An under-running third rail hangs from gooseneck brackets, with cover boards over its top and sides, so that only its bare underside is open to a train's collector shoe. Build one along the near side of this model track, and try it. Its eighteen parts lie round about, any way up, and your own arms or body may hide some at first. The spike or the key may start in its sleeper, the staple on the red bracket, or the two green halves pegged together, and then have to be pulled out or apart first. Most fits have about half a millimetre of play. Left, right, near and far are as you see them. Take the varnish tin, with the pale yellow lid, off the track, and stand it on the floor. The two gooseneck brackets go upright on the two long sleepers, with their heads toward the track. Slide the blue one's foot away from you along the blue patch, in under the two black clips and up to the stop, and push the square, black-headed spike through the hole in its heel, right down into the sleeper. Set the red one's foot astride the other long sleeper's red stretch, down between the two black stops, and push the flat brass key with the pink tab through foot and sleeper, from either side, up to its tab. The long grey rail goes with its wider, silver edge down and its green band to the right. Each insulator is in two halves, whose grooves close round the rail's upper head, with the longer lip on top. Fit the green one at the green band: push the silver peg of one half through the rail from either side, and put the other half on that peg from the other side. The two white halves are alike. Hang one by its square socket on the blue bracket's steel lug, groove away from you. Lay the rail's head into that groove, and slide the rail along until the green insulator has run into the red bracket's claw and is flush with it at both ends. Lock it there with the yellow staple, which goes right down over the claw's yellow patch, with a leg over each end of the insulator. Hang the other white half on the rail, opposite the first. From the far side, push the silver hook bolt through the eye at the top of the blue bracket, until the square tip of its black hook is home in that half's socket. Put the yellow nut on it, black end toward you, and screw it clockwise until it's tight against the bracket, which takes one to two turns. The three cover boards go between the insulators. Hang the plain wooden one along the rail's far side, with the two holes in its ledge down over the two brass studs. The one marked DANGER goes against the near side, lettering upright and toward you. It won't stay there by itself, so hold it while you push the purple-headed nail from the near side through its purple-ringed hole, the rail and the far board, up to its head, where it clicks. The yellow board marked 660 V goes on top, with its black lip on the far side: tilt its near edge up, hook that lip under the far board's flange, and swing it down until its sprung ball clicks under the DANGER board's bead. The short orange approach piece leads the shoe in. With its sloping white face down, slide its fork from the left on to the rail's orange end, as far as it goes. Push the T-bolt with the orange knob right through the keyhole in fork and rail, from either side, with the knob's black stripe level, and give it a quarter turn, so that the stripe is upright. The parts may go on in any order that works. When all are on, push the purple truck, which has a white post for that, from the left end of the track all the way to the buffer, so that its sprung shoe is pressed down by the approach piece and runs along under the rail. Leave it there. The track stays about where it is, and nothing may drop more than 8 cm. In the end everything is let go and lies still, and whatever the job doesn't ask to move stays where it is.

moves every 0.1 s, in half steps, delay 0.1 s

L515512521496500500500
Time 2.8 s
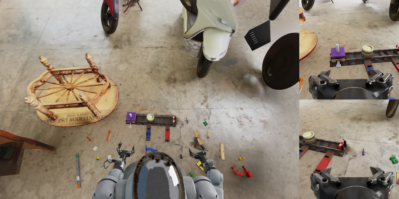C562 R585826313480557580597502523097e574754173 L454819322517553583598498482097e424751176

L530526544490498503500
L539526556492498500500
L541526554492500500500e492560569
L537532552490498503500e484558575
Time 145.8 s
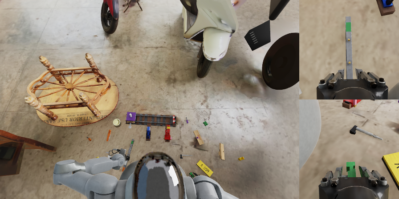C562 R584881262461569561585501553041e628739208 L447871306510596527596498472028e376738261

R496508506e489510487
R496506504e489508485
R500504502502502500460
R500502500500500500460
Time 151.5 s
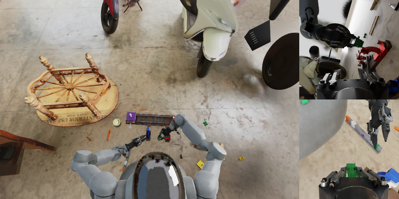C562 R518845328441572463437488577022e601757284 L495838336589509545504597474042e394752278

Re513478515 L522512495528526507500
R508502500 L524514495528526507500
R504502496 L520514495526524507500
L518514497522520505500
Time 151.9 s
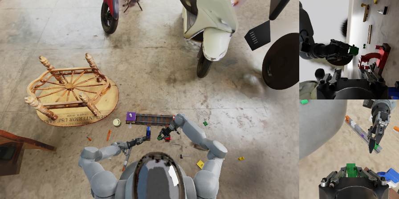C562 R518845328441572463437488577022e602755286 L500840333596504529498600495042e401755283

L514512497516518505500e530518508
Re509484512 L506508498508510504500e514512499
Re511480513 L504504502508506502500
R506500500 L512508491510510501500
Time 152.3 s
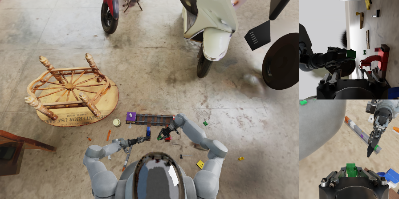C562 R517845329441572464438488577022e603754287 L502841333598504520495600504042e407758285

R504500498 L516508493512512501500
L512508497514512503500
L506508498510508503500
L502504500504504502500
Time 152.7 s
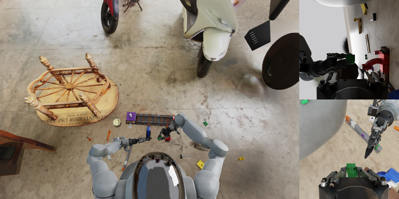C562 R518845328441572463437488577022e604753287 L504842332599503513495599513042e411759287

Re502492506 L502504498
Re502492506
hold
hold
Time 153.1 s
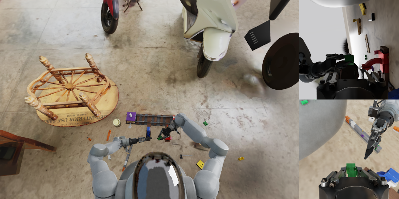C562 R518845328441572463437488577022e604752288 L504843332599503513495599513042e412760287

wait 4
L526502495
L546502492
L554498489
L542500494498502500500
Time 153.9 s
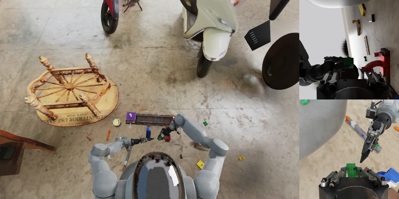C562 R518845329441572463437488577022e604752288 L511844330599504512495599513042e413760288

L530500498
L524498503
L522498503
L518498503
